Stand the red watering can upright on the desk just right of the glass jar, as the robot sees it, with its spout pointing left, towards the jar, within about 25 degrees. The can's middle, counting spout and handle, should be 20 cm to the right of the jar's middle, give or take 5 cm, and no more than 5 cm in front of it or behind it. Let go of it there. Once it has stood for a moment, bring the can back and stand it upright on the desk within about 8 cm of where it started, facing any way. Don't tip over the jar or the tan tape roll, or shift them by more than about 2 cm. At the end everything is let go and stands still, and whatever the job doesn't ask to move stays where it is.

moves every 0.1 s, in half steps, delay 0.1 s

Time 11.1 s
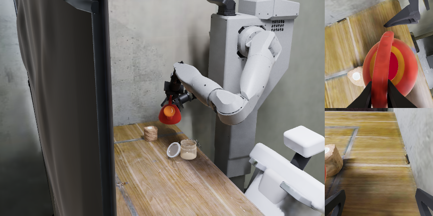C520 R503695768413538468465499594089e654663817 L511670729480586547598521504018e571638608

L514512484496478505500e461360454
L521530478497474503500e476386461
L526550475496472501500e487418472
L517568476495472502500e501470485
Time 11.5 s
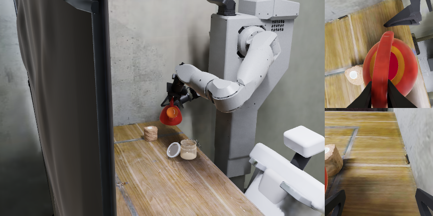C520 R503695768413538468465499594089e654663817 L514673728473586544596523514018e568627604

L508580484497476503500e515520501
L506576496500490500500
L508570503
L495546502
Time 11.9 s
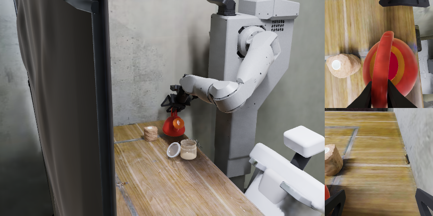C520 R503695768413538468465499594089e654663817 L517689726471587540595522523018e570628603

L492528504
L494510504e506520506
L498502506e507516505
L501500504
